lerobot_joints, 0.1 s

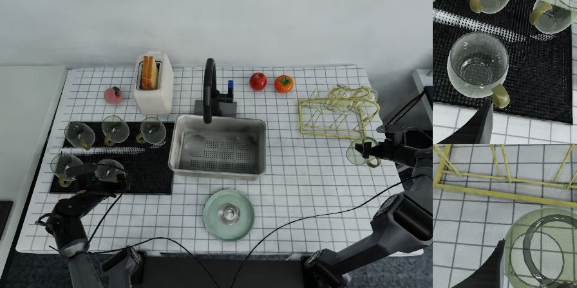R joints -45 111 -80 45 52 -72, 398 -514 106, 57 18 -80, 13 -98 -13, 83. L joints 38 53 -37 -36 53 38, 234 346 179, 62 -9 -78, 17 -96 24, 100. Camera 9 -1 937, 42 3 -91, 3 -100 -2
{"right_j1.pos": -45.0, "right_j2.pos": 111.0, "right_j3.pos": -79.8, "right_j4.pos": 44.6, "right_j5.pos": 52.0, "right_j6.pos": -72.1, "right_grip.pos": 83, "left_j1.pos": 37.7, "left_j2.pos": 53.0, "left_j3.pos": -37.0, "left_j4.pos": -36.3, "left_j5.pos": 53.0, "left_j6.pos": 37.5, "left_grip.pos": 100}

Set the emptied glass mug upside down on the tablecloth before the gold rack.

{"right_j1.pos": -46.2, "right_j2.pos": 113.6, "right_j3.pos": -81.1, "right_j4.pos": 48.2, "right_j5.pos": 48.7, "right_j6.pos": -80.6, "right_grip.pos": 42, "left_j1.pos": 40.4, "left_j2.pos": 55.3, "left_j3.pos": -33.3, "left_j4.pos": -37.9, "left_j5.pos": 45.1, "left_j6.pos": 47.9, "left_grip.pos": 100}
